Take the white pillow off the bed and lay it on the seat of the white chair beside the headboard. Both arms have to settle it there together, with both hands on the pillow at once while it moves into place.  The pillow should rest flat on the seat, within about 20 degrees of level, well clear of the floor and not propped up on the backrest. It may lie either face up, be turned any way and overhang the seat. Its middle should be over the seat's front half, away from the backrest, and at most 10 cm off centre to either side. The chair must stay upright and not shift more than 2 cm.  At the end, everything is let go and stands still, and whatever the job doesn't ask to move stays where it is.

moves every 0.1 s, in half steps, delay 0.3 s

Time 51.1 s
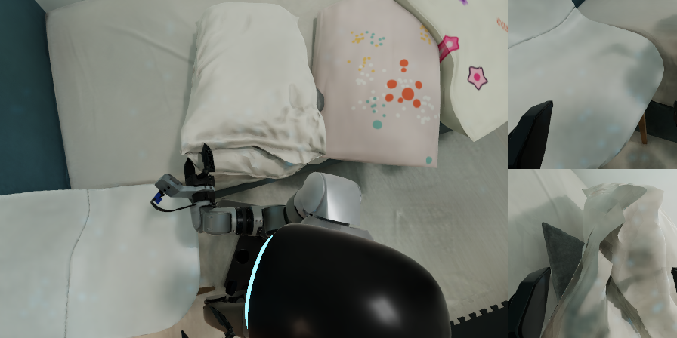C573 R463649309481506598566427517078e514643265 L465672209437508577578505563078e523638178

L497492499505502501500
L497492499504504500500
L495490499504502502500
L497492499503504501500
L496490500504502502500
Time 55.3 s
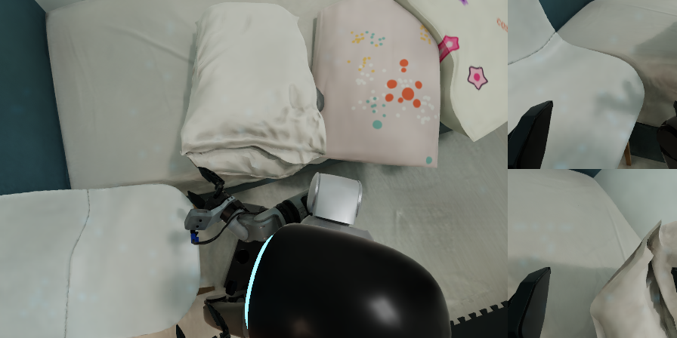C573 R462651289424509564542431559078e537646276 L463667212446499584584502554078e519639178

R515526494479490503500
R517526493479492503500
R518528495479492500500
R519530496479492500500
R519530496479492500500
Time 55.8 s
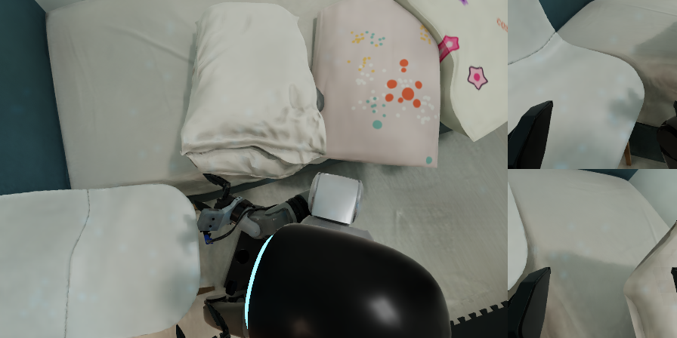C573 R465657286416516553536443574078e544644279 L463667212446499584584502554078e519639178

R518530495479492500500 L498496508501502497500
R519530494479492500500 L496490521503504494500
R520532495479492500500 L496488530502506492500
R520532495479492500500 L497488532503506489500
R517526497484494500500 L496488533503506489500
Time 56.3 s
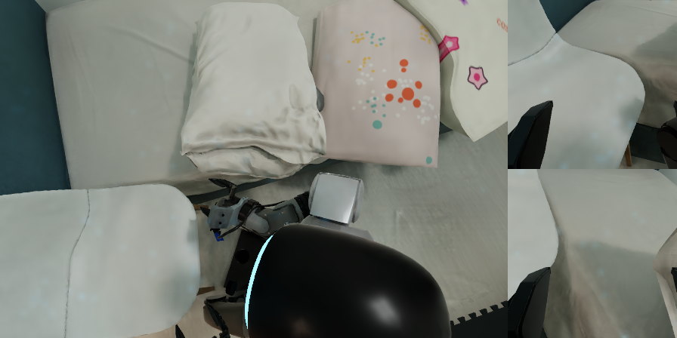C573 R468663283413523543530456584078e550642280 L463666212446498584584501554078e519639178

R516522500486496499500 L497488534503508489500
R514520501487496498500 L497488534504508491500
R515520503489496497500 L497488534501508490500
R517520502490496499500 L497488534501506490500
R517522502490496499500 L497486534503508489500
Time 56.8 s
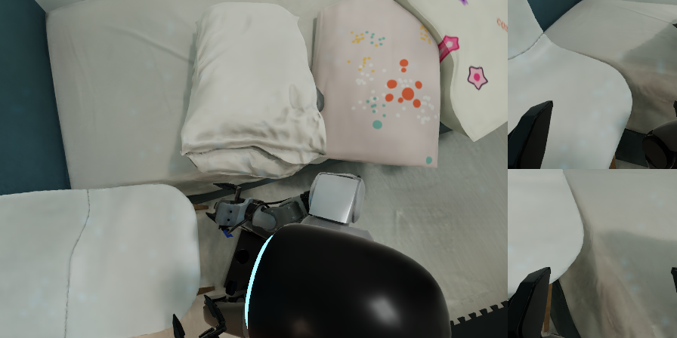C573 R470668281410527534525468591078e553640282 L462663218450500586586494550078e520637176

R517522502488496500500 L497486534503508489500
R514516504492498498500 L496490525502506492500
R516516504492500498500 L496488525503504494500
R516518504491498496500 L494486526505504493500
R518520503489498497500 L493484532504506491500
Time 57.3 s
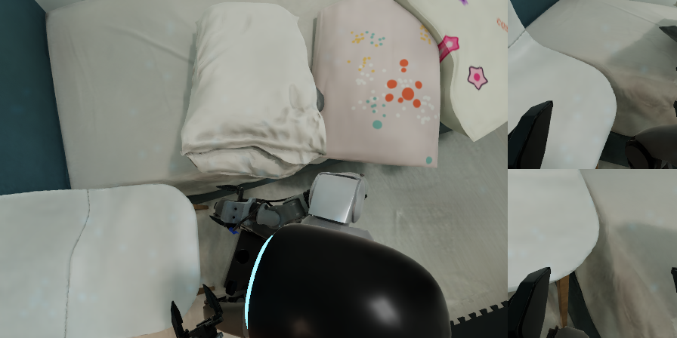C573 R472671280408529527521476595078e554639283 L461661225454503589588487546078e519636174

R520522502489498497500 L494482533504506491500
R520522502487498498500 L495482535504506491500
R520522502487498498500 L495482535506506490500
R521522504489498497500 L494484533506506490500
R517516506492498498500 L496488525503506494500
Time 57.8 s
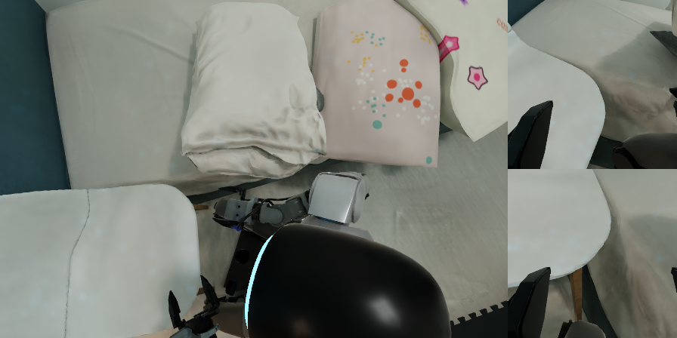C573 R473674278407530522518483597078e555639283 L460658231458504590588481542078e517636174

R520516507492500498500 L496486525503506494500
R527518507490502499500 L495484528502506492500
R533522509489502497500 L496482533504506491500
R533522509489502497500 L496482533504506491500
R530520508487502498500 L496482533506506490500
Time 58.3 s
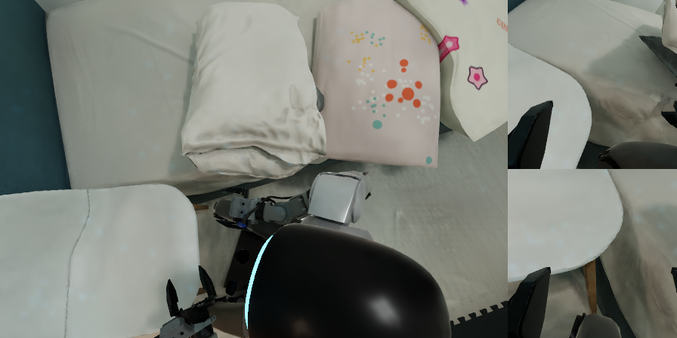C573 R476677278407531517515491598078e556638283 L459656236462505592589475538078e514637174

R533520509487502498500 L495482535506506490500
R533522509487502498500 L495482535504506491500
R528518509491502496500 L497484527503506494500
R531516510493504495500 L501486525503506494500
R536516511491506496500 L500488528505506493500
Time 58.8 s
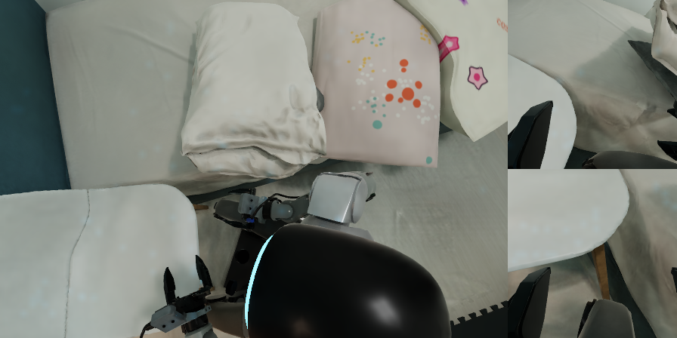C573 R481680277406532513514501599078e558637283 L458653243466506594588467534078e510637175

R542518513491506496500 L499486531504506491500
R543518515489508497500 L500486532504506491500
R542518513489508497500 L501486534504506491500
R542518513488508495500 L501484534505506493500
R544518512490506494500 L501486534505506493500
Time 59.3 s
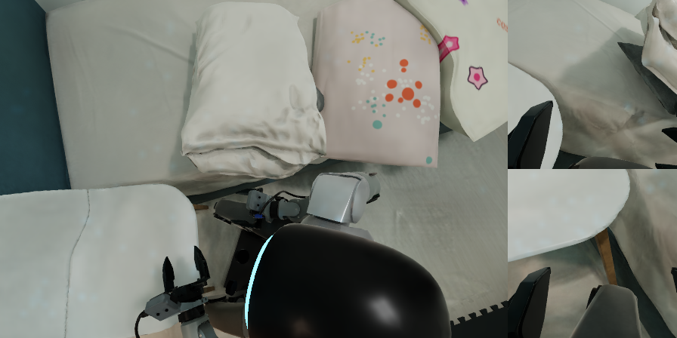C573 R486683278407534512516508598078e560636282 L458651248470506595587462530078e507638177

R539516512491506496500 L500486528503506494500
R540518514491506496500 L502488527503504494500
R544518512491506496500 L504492528503504494500
R546520513490508494500 L506490531504506495500
R548518512490508494500 L504490532504506495500
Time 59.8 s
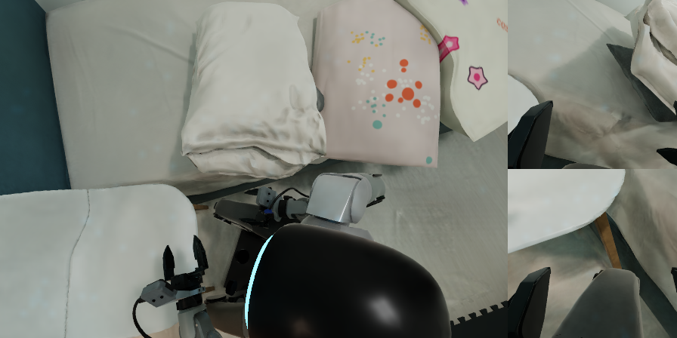C573 R492685279407534512518516597078e562635281 L458649254474507596586456527078e503639180

R548518512490508494500 L504494530503504494500
R548520512490508494500 L504496528502504492500
R548520512490508494500 L504496528503506494500
R545518511492506493500 L503494526503504494500
R547518510492506493500 L504494528503504494500
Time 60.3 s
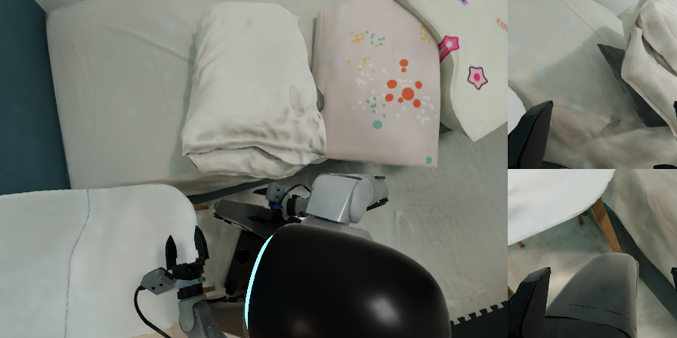C573 R498687280407535512522524595078e563635279 L459649260477507597584451524078e501640183

R549518509490506494500 L505494529501504495500
R553520511489508493500 L505494529501506495500
R553520511491508492500 L507496528503506494500
R553520511491508492500 L507496528503506494500
R553520511492508493500 L506494531503504494500
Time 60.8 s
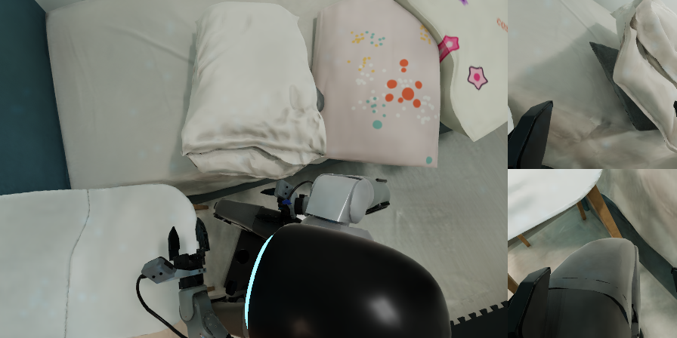C573 R504690281408536512524531592078e564635277 L460649265480507598582447521078e500641186

R554520513490508494500 L506494531503504494500
R552518514493508492500 L506494527502504496500
R550516515492506491500 L506494527502506496500
R552516514491506492500 L507492528502506496500
R555520512491508492500 L506494531503506494500
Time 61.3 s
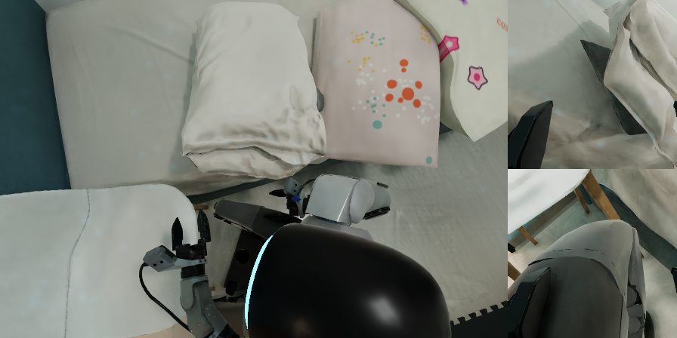C573 R510692281408537511527539588078e564635275 L461649270482507598580443518078e498642190

R559522515490508490500 L507494533503506494500
R558522513490508490500 L507494533503506494500
R557520516491508492500 L508494530503506494500
R558520513491508492500 L508492530503506494500
R556518514492508491500 L509492527502504496500
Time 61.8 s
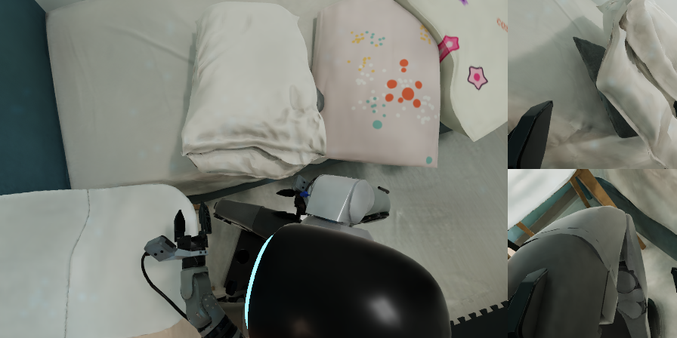C573 R517695283408538511529546584078e563636273 L462649275486507599578439516078e497642194

R545514511496506489500 L509492532501506495500
R535510510499506489500 L509492536503506494500
R529506506499504491500 L510492538505508493500
R529506506500504493500 L511494535503506494500
R527506507500504493500 L510492533503506494500
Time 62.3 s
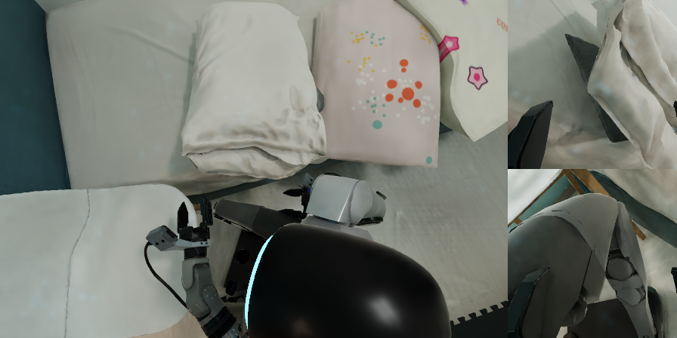C573 R522697284409539511531551580078e562637271 L463649280488507599575436513078e496642198

R527506507499504491500 L510490533503506494500
R521504504500502493500 L508492530502506496500
R511502503 L509492527502506496500
R504500500 L509490525502506496500
L509488525505506497500
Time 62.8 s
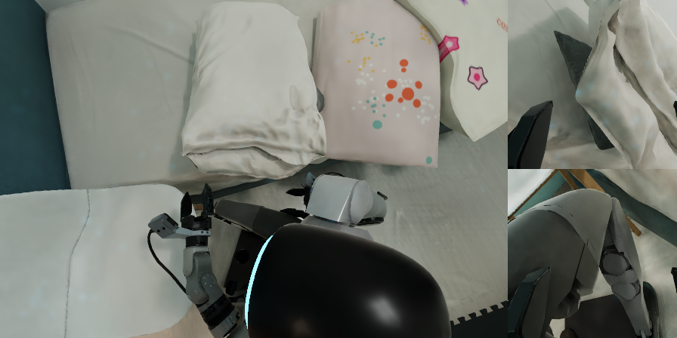C573 R524697285410541512533550580078e562637271 L465650286491506599572431511078e494642203

L509488525503506498500
L508488523503506498500
L508488523503506498500
L509488520503506498500
L509488520503504498500
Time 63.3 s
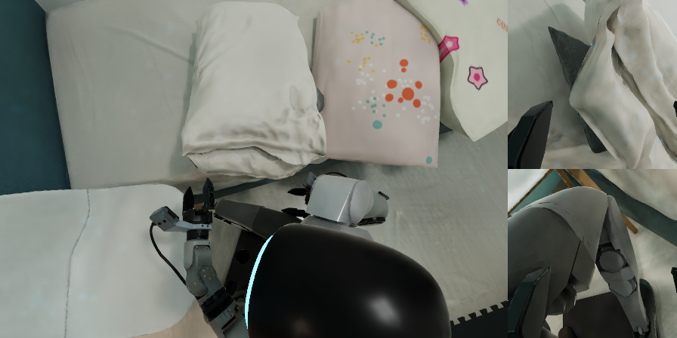C573 R525698285410542513535550580078e563637271 L465650289493507600569429509078e493641206

L509486520504504500500
L507486521504504500500
L506486519504506500500
L508486518504506500500
L508486518504504500500
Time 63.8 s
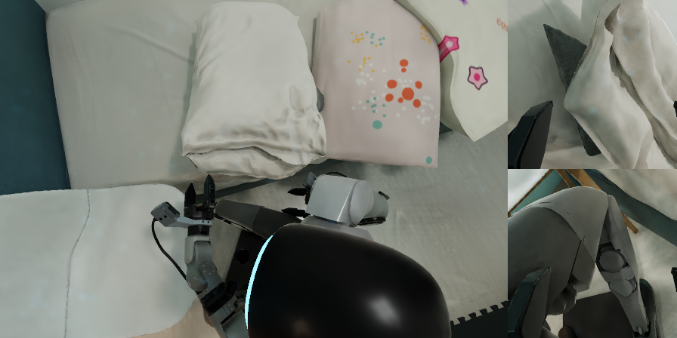C573 R525698285410542512534550580078e563637271 L466651292494506600568427508078e493641208

L508484518
L506484519503504501500
L506484519503506501500
L508486518504506500500
L509486516504504500500
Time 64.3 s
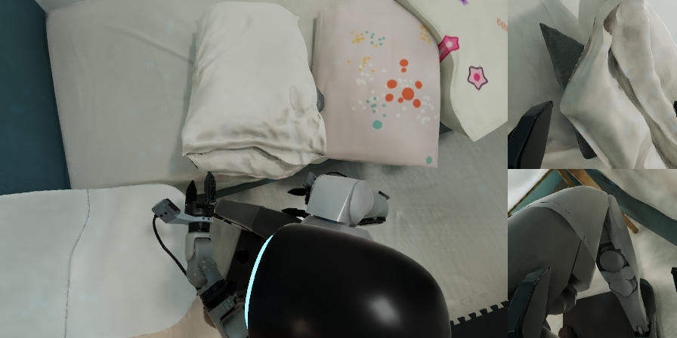C573 R525698285410542512534550580078e563637271 L466651293496506600567426507078e493640210

L506486515
L505484513
L504486511
L506484510
L506484510
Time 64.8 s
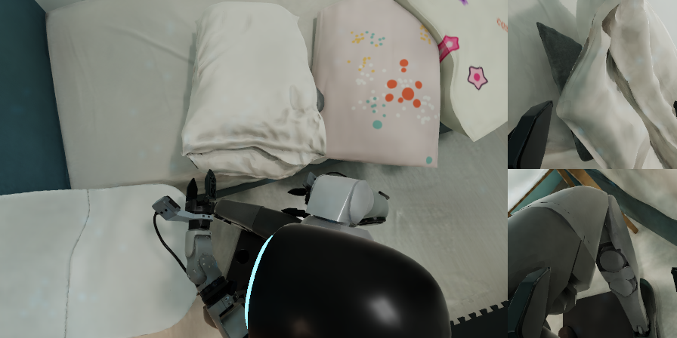C573 R525698285410542512534550580078e563637271 L467651295496506600566425507078e492640211

L504488507
L503490505
L504494502
L504496502
hold
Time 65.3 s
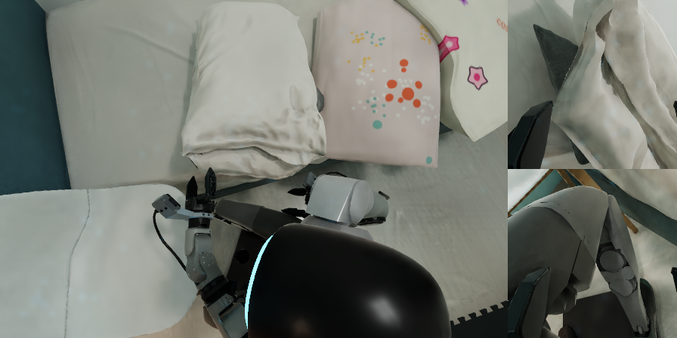C573 R525698285410542512534550580078e563637271 L467649296497505600566425505078e492640212

hold
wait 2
L501506511
L500510521
L499516531
L497520532
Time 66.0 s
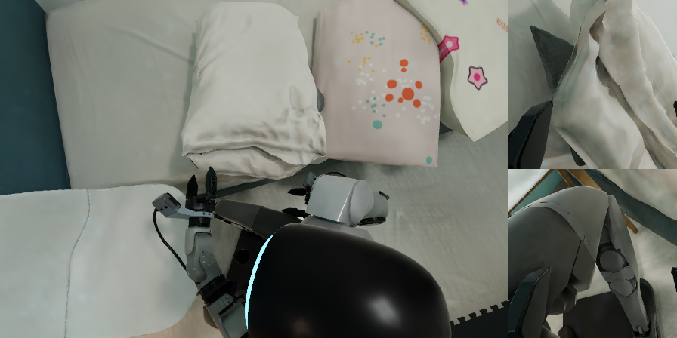C573 R525698285410542512534550580078e563637271 L468649296498504600567425504078e492639213

L498520529
L498516517
L497512515
L496508514
L496506514
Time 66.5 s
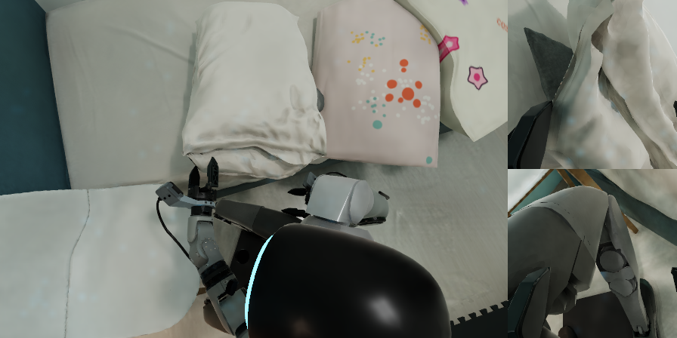C573 R525698285410542512534550580078e563637271 L468650303498503600566425504078e491637219

L497506511
L497506511
L497506511
L499506510
L500506507
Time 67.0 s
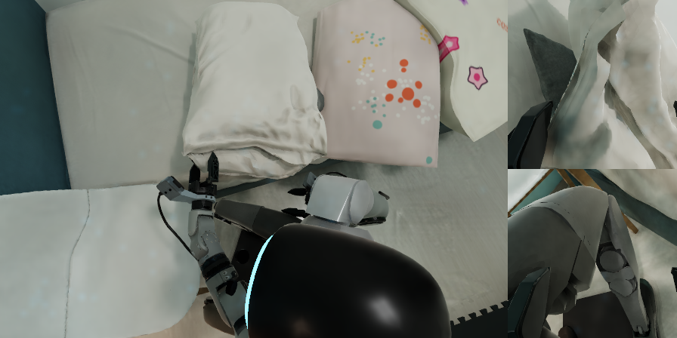C573 R525698285410542512534550580078e563637271 L468651306498503600566425504078e491635223

L499504503
L498504501
hold
hold
hold
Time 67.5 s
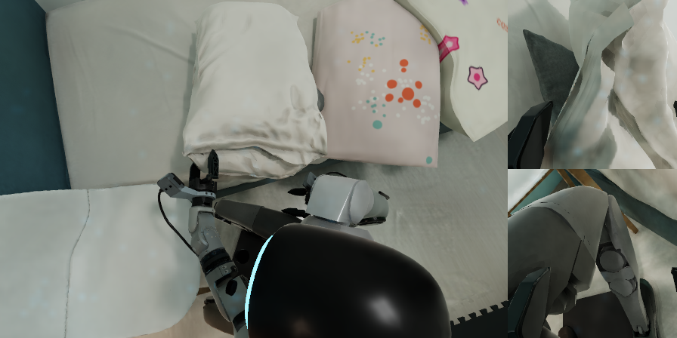C573 R525698285410542512534550580078e563637271 L468651308497503600566425504078e490633225

hold
hold
L501500502500502500460
L501500502500502500460
L500504500497500499460
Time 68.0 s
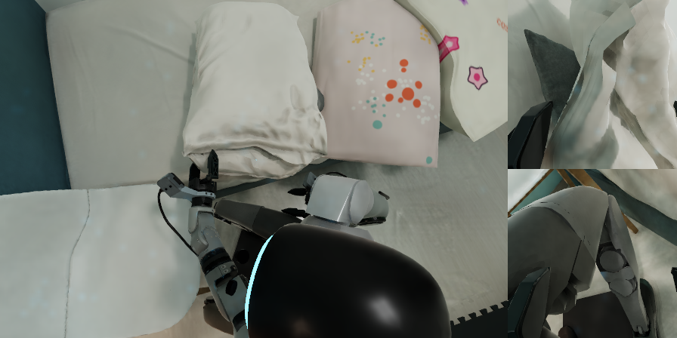C573 R525698285410542512534550580078e563637271 L467652308497504600566425505078e490633226

L501508497496498498460
L502506499497500499460
L499504498497500499460
L499504498497500499460
hold
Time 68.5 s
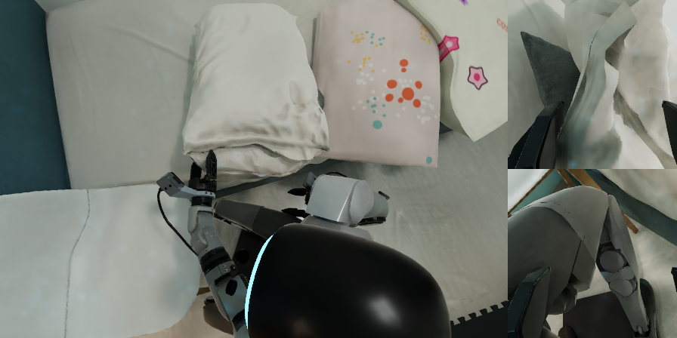C573 R525698285410542512534550580078e563637271 L468651309498503600566425503063e490632226

hold
hold
hold
hold
hold
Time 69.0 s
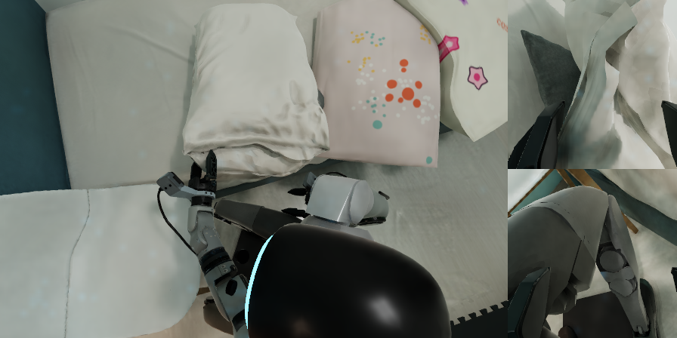C573 R525698285410542512534550580078e563637271 L468651309498504600566425504062e490633225

L496484498
L493466495
L488436491497504499490
L478412485498504501490
L461418472500506500490
L449432463503508501490
L453450467506506499460
L454454464508506498460
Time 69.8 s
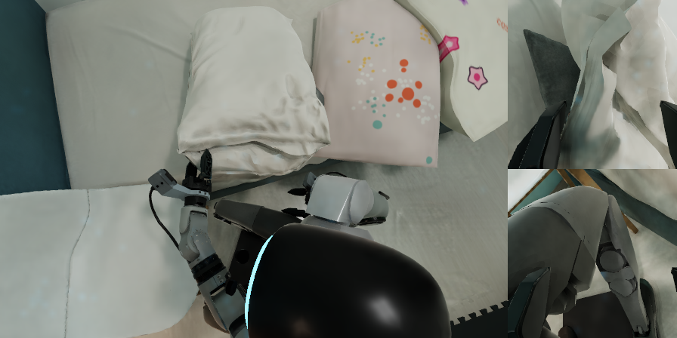C573 R525698285410542512534549580078e563637271 L465644306500511599566425508060e487633222

L449454460508508498460
L452456465509508499460
L455466461511506499490
L458472459512506498490
L455474457512504500490
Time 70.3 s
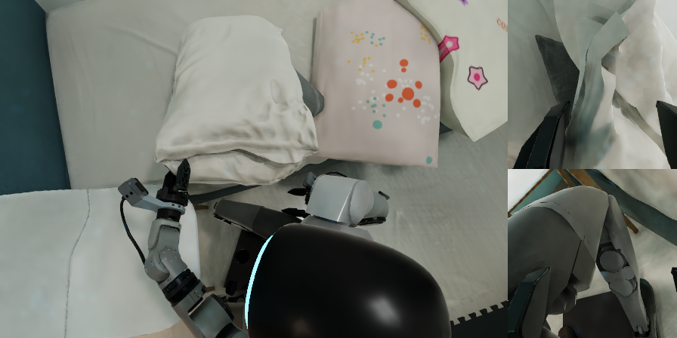C573 R525698285410542512534549580078e563637271 L455638297505515599567426508055e479628217

L469474474513504502490
L475474480511504503490
L477474483511504503490
L473474481511502503490
L476474482511502503490
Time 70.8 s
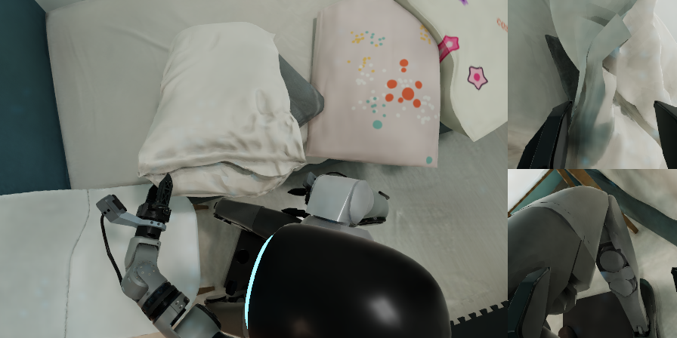C573 R525698285410542512534549580078e563637271 L448638289509514599565424505052e474623213

L479474484509502504490
L481474488509502504490
L483474491509502504490
L483474491509500504490
L485474490509500504490
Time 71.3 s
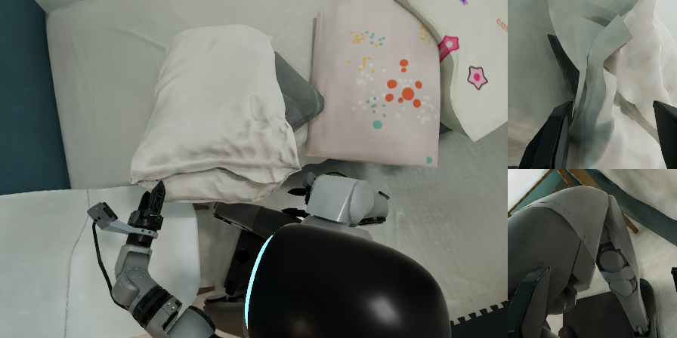C573 R525698285410542512534549580078e563637271 L444638285511513598565424503051e472620213

L485472490509500504490
L487474494509500504490
L489472497509502504490
L490472499510502506490
L491474501510500506490
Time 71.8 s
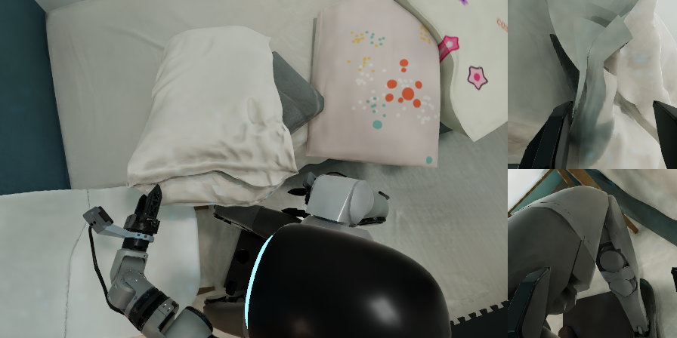C573 R525698285410542512534549580078e563637271 L442638283511513598564423503051e471619213

L494474501509500504490
L495472503509500504490
L495476503508500502490
L497480502508500502490
L498486501
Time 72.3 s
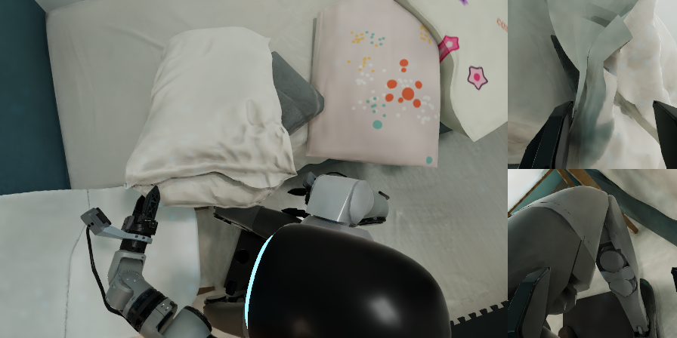C573 R525698285410542512534549580078e563637271 L442638282511513599565424502051e471618214

L500494500
hold
hold
hold
hold
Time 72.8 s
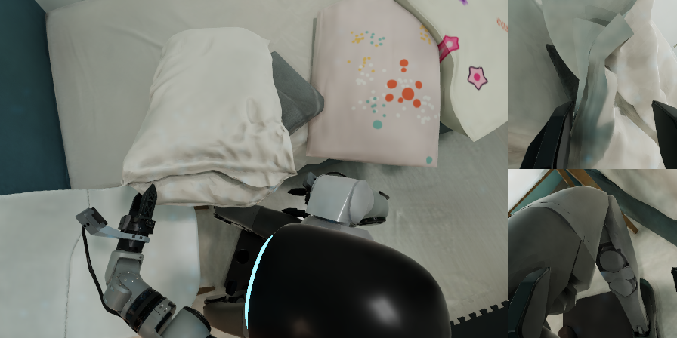C573 R525698285410542512534549580078e563636271 L441635283511509599566425500050e471618214

R502492508504498502500
R504484516505496504500
R507478524507494505500
R504478523506496506500
R504478523507496508500
R504476523507496508500
